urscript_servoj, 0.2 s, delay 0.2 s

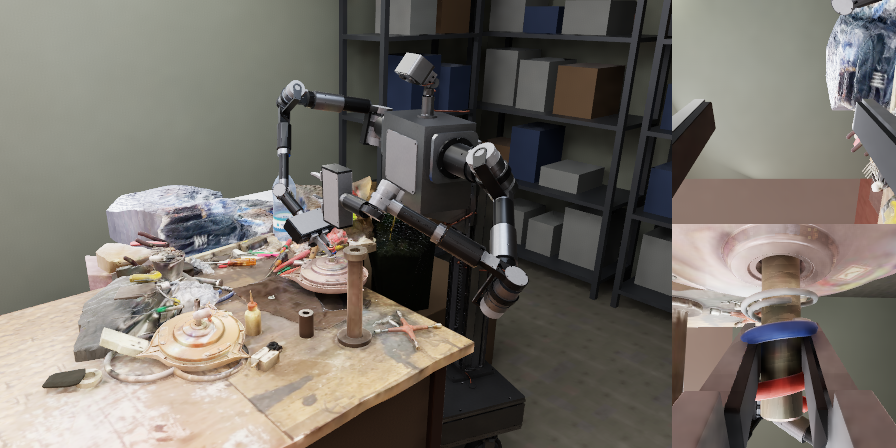R joints 11 95 -56 -86 -138 38 43, 354 46 114, -37 76 -53, -90 -43 1, 14. L joints 38 39 -52 -107 -134 46 141, 462 224 398, 18 -98 -2, -2 2 -100, 57. Camera 952 1739 866, -32 -88 -34, -94 34 0
servoj([0.1896, 1.6570, -0.9730, -1.4943, -2.4108, 0.6586, 0.7493]) # right
rq_move(211) # right
servoj([0.6645, 0.6725, -0.9048, -1.8712, -2.3332, 0.7945, 2.4671]) # left
rq_move(79) # left

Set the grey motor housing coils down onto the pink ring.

servoj([0.1738, 1.6439, -0.9559, -1.4891, -2.4461, 0.6503, 0.7583]) # right
rq_move(255) # right
servoj([0.6519, 0.6777, -0.9020, -1.8567, -2.3354, 0.8120, 2.4646]) # left
rq_move(82) # left
